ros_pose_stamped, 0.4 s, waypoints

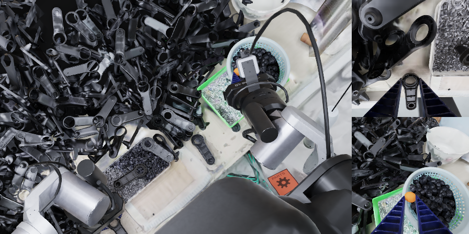R 327 -380 126, 71 -35 -61, -38 -92 7, 22. L 264 99 23, -15 0 -99, -2 -100 0, 34. Camera 136 -3 1121, 20 -17 -96, -65 -76 0
right_pose: {position: {x: 0.3265, y: -0.3800, z: 0.1257}, orientation: {x: 0.882, y: -0.160, z: 0.427, w: 0.120}}
right_gripper: {position: 0.0216}
left_pose: {position: {x: 0.2637, y: 0.0990, z: 0.0228}, orientation: {x: 0.997, y: -0.010, z: -0.075, w: 0.001}}
left_gripper: {position: 0.0340}

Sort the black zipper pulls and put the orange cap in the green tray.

right_pose: {position: {x: 0.3155, y: -0.3166, z: 0.0876}, orientation: {x: 0.913, y: -0.150, z: 0.376, w: 0.057}}
right_gripper: {position: 0.0000}
left_pose: {position: {x: 0.2635, y: 0.0987, z: 0.0226}, orientation: {x: 0.997, y: -0.005, z: -0.077, w: 0.000}}
left_gripper: {position: 0.0000}
